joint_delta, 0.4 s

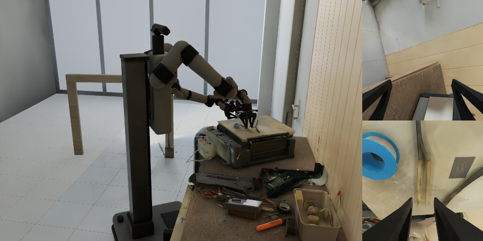R joints -47 19 -67 -86 -45 57 -84, 533 -90 185, 6 -24 -97, 100 4 5, 31. L joints -14 22 -14 -67 92 2 4, 674 266 138, 91 -5 -42, 35 -45 82, 88. Torso joints 601. Base. Camera -489 -1719 906, 33 88 -34, 94 -35 0

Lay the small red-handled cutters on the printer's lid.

R469624509390612492539501 L500500500500500500500501 B500500501
